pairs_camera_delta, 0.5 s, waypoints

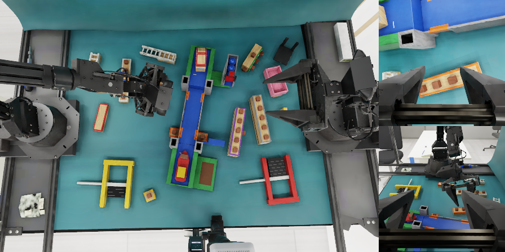R 180 -64 517, -100 3 3, -2 -98 21, 64. L -76 -108 764, 52 -4 85, -25 95 20, 47. Camera 800, 0 -21 -98

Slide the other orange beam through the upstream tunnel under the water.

R: position x=+0 y=+0 z=+0 rotation rx=-0.1 ry=+0.0 rz=+0.0 | L: position x=-22 y=-98 z=+12 rotation rx=-3.3 ry=-25.0 rz=+29.0 grip=+2
